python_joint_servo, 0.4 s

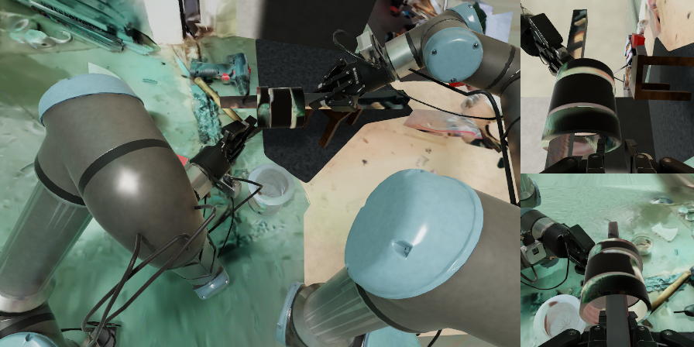R joints 65 -86 98 -79 -50 56, 509 -211 280, 0 71 -71, 100 0 0, 23. L joints 32 -49 132 -264 -72 -91, 490 -70 204, 77 -64 2, 0 -3 -100, 24. Camera 11 5 866, 46 -12 -88, -5 -99 11
right.servo_j([1.130, -1.503, 1.718, -1.375, -0.880, 0.980])
right.gripper.move(0.023)
left.servo_j([0.566, -0.856, 2.304, -4.613, -1.263, -1.588])
left.gripper.move(0.024)

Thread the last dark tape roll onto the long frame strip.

right.servo_j([1.091, -1.640, 1.922, -1.633, -0.803, 1.232])
right.gripper.move(0.000)
left.servo_j([0.767, -1.071, 2.478, -4.371, -1.638, -1.569])
